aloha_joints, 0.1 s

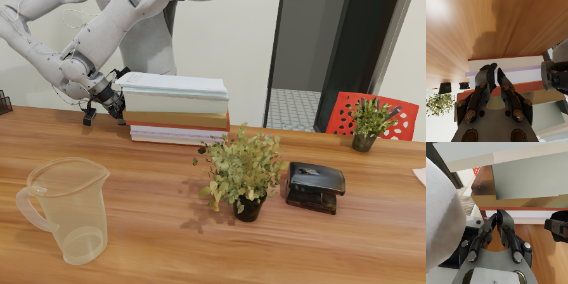R joints -28 -47 -35 -104 -57 -2 -26, 140 44 64, -9 97 -24, 100 10 0, 0. L joints -7 -108 46 -70 -24 -2 -78, 258 44 51, -21 51 -83, -97 -21 12, 0. Camera 1110 466 498, -86 -12 -50, -16 99 4
[-0.118, -1.886, 0.796, -1.228, -0.424, -0.032, -1.366, 0.00, -0.484, -0.816, -0.619, -1.821, -0.990, -0.032, -0.446, 0.00]

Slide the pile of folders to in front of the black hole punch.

[-0.129, -1.867, 0.808, -1.256, -0.420, -0.026, -1.366, 0.00, -0.493, -0.843, -0.611, -1.817, -0.982, -0.022, -0.432, 0.00]
